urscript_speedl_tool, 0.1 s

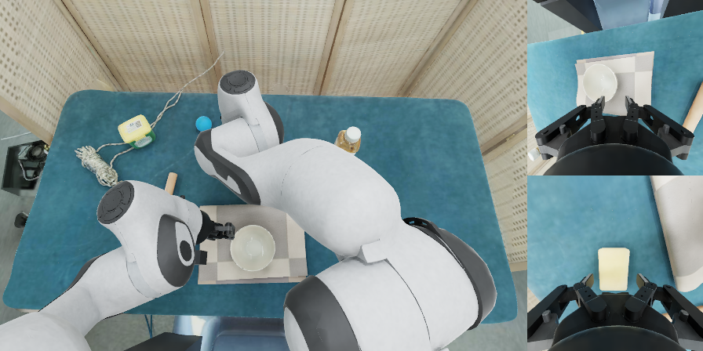R -57 789 369, -3 100 0, -38 -1 -93, 85. L -104 724 120, 34 94 1, -94 34 2, 42. Camera 862, 0 93 36, 100 0 0

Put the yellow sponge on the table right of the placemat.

speedl(in_tool([0.000, 0.000, 0.000, -0.01, 0.01, 0.03]), a=5) # right
rq_move(0) # right
speedl(in_tool([0.000, 0.000, 0.000, 0.00, 0.00, 0.00]), a=5) # left
rq_move(128) # left
